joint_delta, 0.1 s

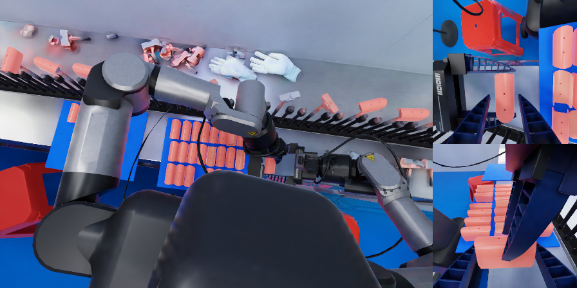R joints -17 -68 42 -95 42 -59 -22, 240 -133 100, -8 91 -41, 100 9 0, 75. L joints -88 30 -83 -98 -83 -53 7, 246 -126 128, -23 -41 -88, -8 91 -40, 44. Camera 122 20 864, 18 4 -98, 23 -97 0

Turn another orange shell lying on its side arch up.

R500500500500500500500489 L502493496506493503504494
